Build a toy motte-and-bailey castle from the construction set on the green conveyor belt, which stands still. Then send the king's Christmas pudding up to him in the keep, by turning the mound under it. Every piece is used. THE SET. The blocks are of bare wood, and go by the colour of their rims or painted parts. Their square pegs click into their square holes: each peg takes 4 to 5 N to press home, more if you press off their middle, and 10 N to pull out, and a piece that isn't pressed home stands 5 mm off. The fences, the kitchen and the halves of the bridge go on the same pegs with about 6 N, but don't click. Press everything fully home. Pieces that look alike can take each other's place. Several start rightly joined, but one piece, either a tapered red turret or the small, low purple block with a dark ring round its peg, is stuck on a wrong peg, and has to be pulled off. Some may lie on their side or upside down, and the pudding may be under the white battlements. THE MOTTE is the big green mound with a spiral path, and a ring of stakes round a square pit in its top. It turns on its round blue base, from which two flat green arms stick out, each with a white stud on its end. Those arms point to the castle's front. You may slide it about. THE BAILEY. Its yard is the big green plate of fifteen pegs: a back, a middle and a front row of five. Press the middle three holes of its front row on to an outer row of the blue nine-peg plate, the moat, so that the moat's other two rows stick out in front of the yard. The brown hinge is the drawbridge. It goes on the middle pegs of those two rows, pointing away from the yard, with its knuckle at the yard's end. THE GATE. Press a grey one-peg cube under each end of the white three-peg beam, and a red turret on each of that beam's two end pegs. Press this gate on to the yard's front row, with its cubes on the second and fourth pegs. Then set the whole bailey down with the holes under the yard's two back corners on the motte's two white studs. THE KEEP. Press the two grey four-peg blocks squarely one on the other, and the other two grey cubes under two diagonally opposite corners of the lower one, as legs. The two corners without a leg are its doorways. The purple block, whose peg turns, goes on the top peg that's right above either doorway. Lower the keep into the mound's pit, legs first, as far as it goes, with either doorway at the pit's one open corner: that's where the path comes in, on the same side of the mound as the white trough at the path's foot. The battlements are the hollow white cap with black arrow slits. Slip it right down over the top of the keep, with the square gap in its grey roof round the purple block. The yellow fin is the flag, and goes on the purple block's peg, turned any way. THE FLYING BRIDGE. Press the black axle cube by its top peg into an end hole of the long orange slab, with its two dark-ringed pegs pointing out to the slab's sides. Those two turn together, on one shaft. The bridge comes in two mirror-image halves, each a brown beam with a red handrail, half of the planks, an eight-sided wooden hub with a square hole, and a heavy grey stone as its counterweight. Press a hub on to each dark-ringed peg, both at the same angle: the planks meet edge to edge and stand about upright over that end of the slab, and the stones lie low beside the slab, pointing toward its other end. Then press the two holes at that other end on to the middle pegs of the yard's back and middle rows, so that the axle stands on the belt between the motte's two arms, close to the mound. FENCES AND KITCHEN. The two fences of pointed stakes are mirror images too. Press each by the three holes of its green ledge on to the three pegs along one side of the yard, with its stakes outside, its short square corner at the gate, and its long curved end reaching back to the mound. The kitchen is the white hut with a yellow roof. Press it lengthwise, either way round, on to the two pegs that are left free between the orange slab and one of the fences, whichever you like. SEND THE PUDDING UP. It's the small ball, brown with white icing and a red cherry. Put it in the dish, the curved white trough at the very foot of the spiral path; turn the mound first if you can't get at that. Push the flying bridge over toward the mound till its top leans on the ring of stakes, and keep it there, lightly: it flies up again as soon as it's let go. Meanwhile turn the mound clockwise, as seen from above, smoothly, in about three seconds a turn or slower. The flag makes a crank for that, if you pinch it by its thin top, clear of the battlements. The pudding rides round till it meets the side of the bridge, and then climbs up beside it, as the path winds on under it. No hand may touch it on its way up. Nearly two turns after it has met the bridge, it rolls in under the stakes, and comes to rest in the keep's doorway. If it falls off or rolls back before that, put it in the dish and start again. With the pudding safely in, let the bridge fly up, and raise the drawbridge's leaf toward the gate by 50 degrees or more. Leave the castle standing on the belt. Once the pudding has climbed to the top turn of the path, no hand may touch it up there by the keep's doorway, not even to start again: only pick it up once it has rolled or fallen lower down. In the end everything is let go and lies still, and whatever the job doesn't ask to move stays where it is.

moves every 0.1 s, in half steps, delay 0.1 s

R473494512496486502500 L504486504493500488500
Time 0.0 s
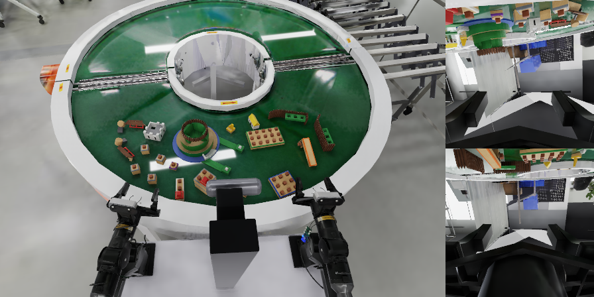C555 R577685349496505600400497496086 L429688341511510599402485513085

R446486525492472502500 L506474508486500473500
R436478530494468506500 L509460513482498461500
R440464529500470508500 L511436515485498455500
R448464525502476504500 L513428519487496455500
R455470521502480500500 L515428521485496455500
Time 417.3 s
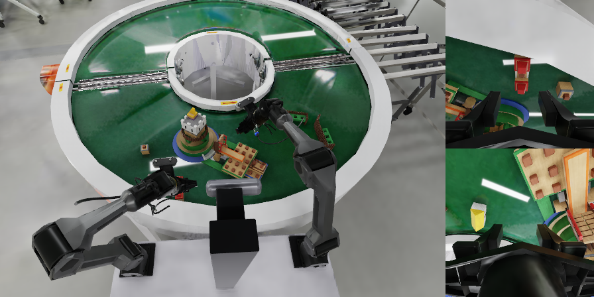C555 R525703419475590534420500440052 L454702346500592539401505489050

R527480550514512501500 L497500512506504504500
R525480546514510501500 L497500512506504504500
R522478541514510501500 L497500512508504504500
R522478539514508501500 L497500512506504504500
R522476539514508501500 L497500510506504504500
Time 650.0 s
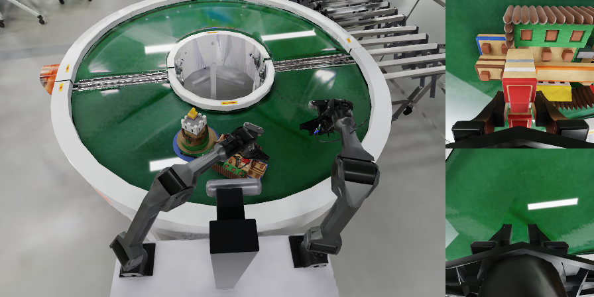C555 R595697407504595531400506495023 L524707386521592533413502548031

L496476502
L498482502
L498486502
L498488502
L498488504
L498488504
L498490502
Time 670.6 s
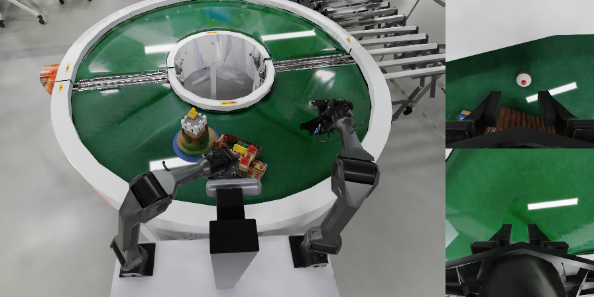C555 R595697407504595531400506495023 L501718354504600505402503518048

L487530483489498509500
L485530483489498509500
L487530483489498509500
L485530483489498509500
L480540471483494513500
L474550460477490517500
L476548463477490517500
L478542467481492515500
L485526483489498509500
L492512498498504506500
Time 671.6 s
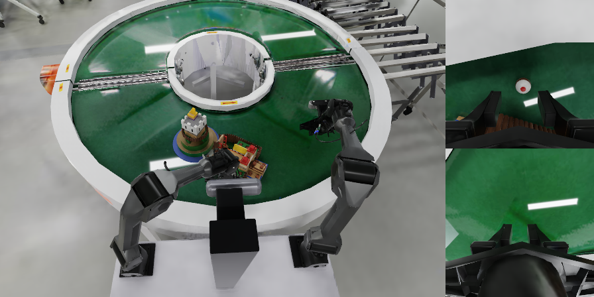C555 R595697407504595531400506495023 L501721353503600502401503515048

L492514498498504506500
L490514493496502508500
L490514491494500508500
L491516489494500506500
L491516489494500508500
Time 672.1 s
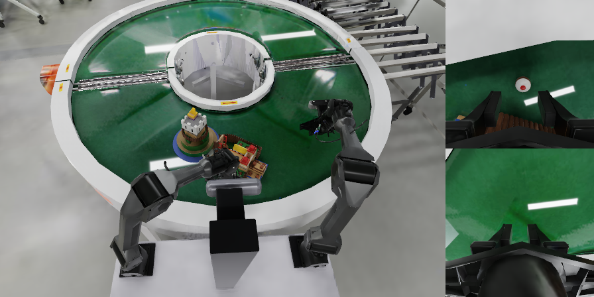C555 R595697407504595531400506495023 L501720353503600503401502516048

L489516489494500508500
L489518487492500508500
L489518487492500508500
L489518487492500508500
L489518489492500508500
L489518489494500508500
L489516489494500508500
L490516491494500506500
L483526479487496509500
L476536469481494513500
L478536471481496513500
L480532473483496513500
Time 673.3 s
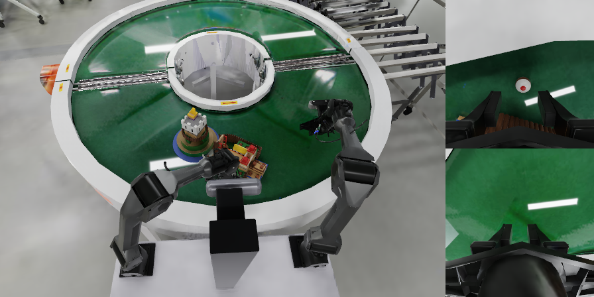C555 R595697407504595531400506495023 L501721352502600501401502517048

L487518489494498508500
L496506504500500504500
L496506502
L494506500
L492510496
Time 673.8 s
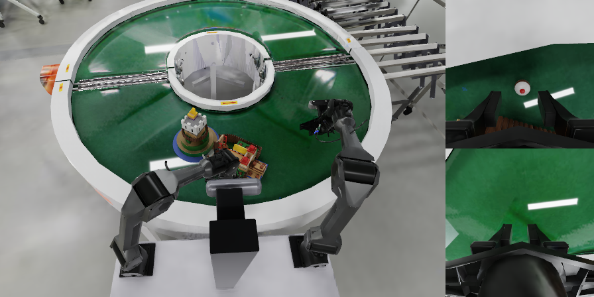C555 R595697407504595531400506495023 L501721353502600501401502517048

L492510494
L492510494
L492510494
L492510494
L492510494
L494510496
L494510496
L494508496
L494508496
L496508496
L496508496
L494508496
L496508496
L496508496
L494508496
L494508496
L490516491496500506500
L485526487494502508500
L485524489494502508500
L487522489494500508500
L494508496498500504500
L500498500500498500500
hold
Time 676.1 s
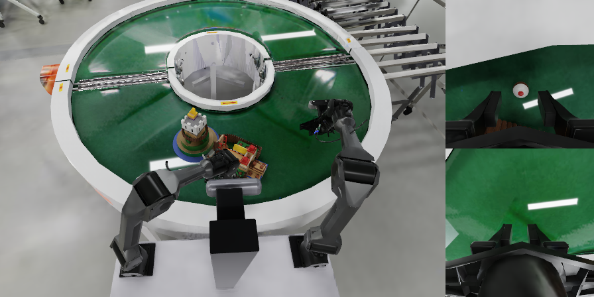C555 R595697407504595531400506495023 L500722352501600500401501517048

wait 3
L500512500
L500520500
L500528500
L498532498498502502500
L494534496
L494534496
L494534498
L494534498
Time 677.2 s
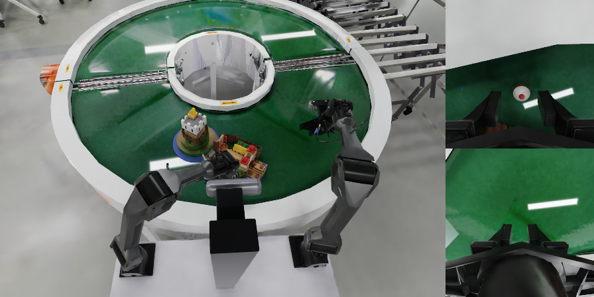C555 R595697407504595531400506495023 L500725353501600501401501517048

L494526496
L494520496
L494516496
L494516496
L494514496
L494514496
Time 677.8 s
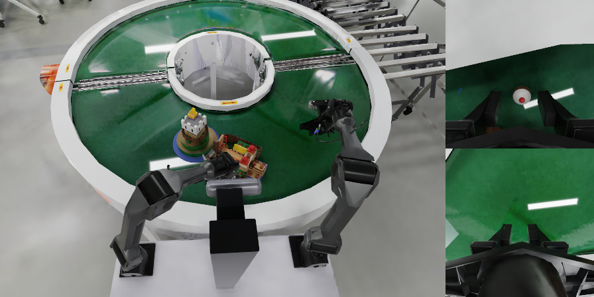C555 R595697407504595531400506495023 L500728353501600501401501517048

L494512496
L494510496
L496510496
L496510498
L496508498
L496508498
L496508498
L496508498
L496508498
L496506498
L496504498
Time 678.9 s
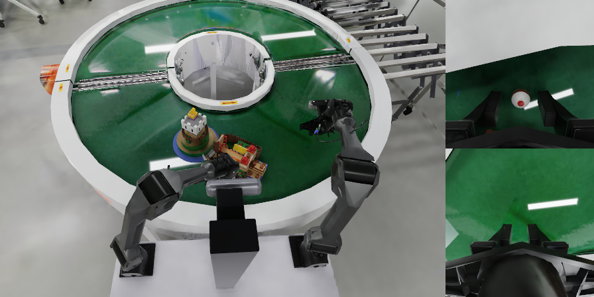C555 R595697407504595531400506495023 L500729352500600500402500518048

hold
hold
hold
hold
L500500500500500500460
L500500500500500500460
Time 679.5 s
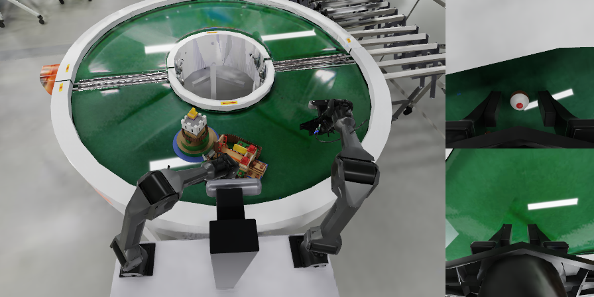C555 R595697407504595531400506495023 L499729352500600500402500518033

L500500500500500500468
L500500500500500500477
L500500500500500500477
L500500500500500500477
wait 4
R473494514506492502512 L500470500
